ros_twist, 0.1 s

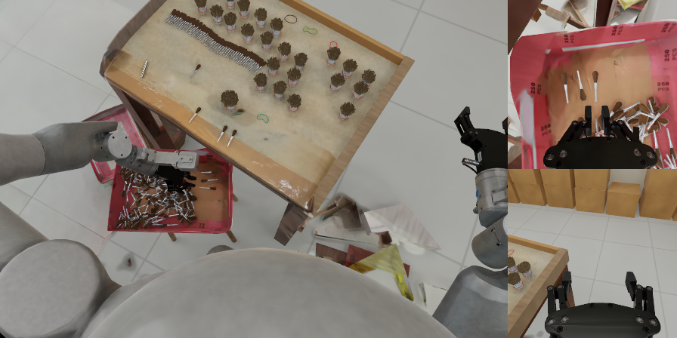R 568 -231 199, 95 15 -27, 16 -99 1, 69. L 288 315 -129, 18 -53 -83, -94 -33 0, 13. Camera 114 41 791, 29 13 -95, 42 -91 0

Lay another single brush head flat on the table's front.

right_twist: {linear: {x: 0.000, y: 0.000, z: 0.000}, angular: {x: 0.00, y: 0.00, z: 0.00}}
right_gripper: {position: 0.069}
left_twist: {linear: {x: 0.027, y: -0.081, z: -0.067}, angular: {x: 0.00, y: 0.00, z: 0.00}}
left_gripper: {position: 0.013}
